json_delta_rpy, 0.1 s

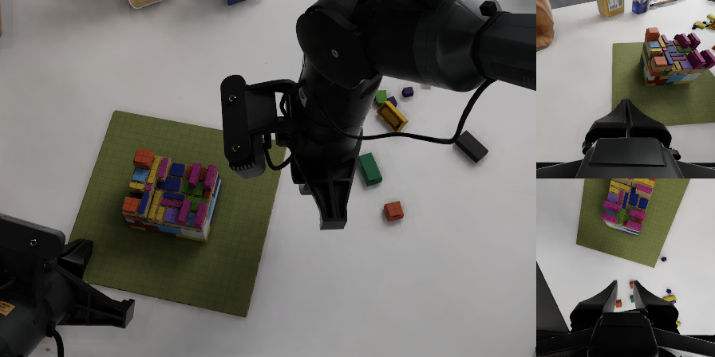R 265 -101 76, 0 10 -100, 98 -20 -2, 26. L 271 132 13, 62 -40 -68, -54 -84 0, 0. Camera 8 -3 688, 39 -9 -92, -27 -96 -2

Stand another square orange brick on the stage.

{"right": {"position": {"x": -5.2, "y": -11.4, "z": -3.8}, "rotation": {"roll": -0.3, "pitch": -0.2, "yaw": 1.1}, "grip": 0.27}}
